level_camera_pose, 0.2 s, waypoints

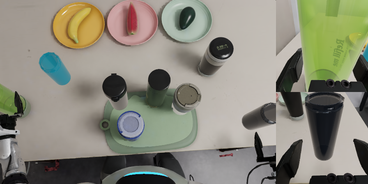R 407 819 93, -7 21 98, 100 0 7, 82. L -415 796 205, -20 1 98, 98 0 20, 72. Camera 939, 0 96 27, 100 0 0
R602705273493521598600500507082 L396699301480501598598500520072

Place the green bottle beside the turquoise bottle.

R602705273494521598600500506082 L396699303480501598598500520031
